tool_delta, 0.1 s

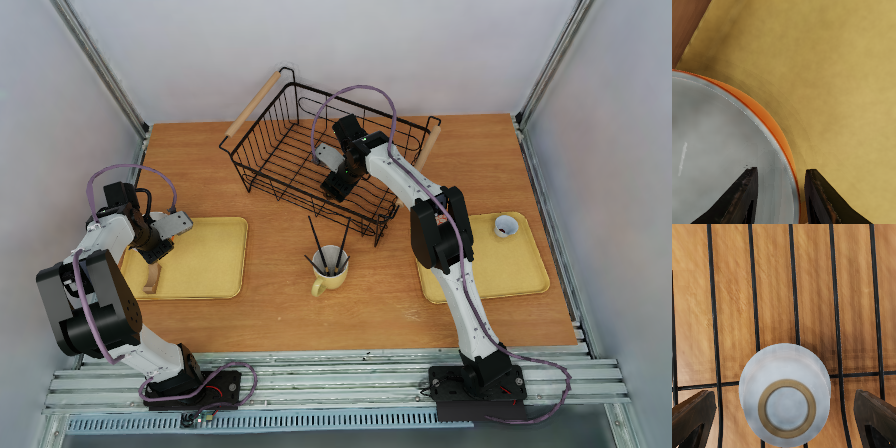R -23 892 617, -38 90 22, 52 1 86, 73. L -446 895 448, -7 95 29, 63 27 -73, 27. Camera 951, -2 87 49, 100 2 0

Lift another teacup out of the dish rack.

R504501505499501500501 L498504501498499500501
